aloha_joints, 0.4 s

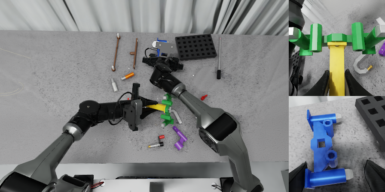R joints 36 132 -112 -48 48 72, 530 -28 26, 76 -13 -64, -18 -98 -1, 72. L joints -20 85 -45 90 -52 -23, 273 19 111, 21 -93 -31, -78 3 -62, 18. Camera 61 52 740, 37 0 -93, 2 -100 0
[-0.346, 1.477, -0.785, 1.579, -0.903, -0.395, 0.18, 0.623, 2.311, -1.960, -0.846, 0.831, 1.252, 0.72]

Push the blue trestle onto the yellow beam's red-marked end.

[-0.346, 1.477, -0.785, 1.579, -0.903, -0.391, 0.00, 0.635, 2.332, -1.974, -0.843, 0.811, 1.252, 0.72]
